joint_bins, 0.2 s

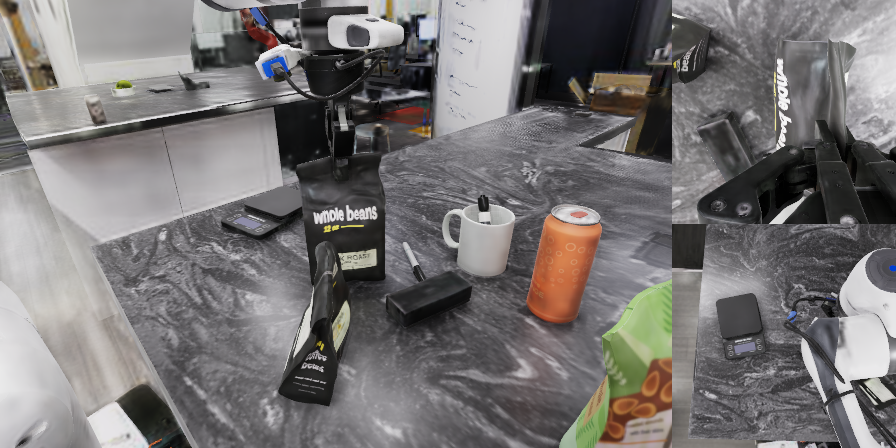R joints -2 -18 3 -125 1 107 41, 460 9 186, 0 0 -100, 66 75 0, 8. Camera 32 -371 394, 65 60 -46, 66 -75 -4

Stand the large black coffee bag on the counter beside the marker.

128 128 128 128 128 128 128 0
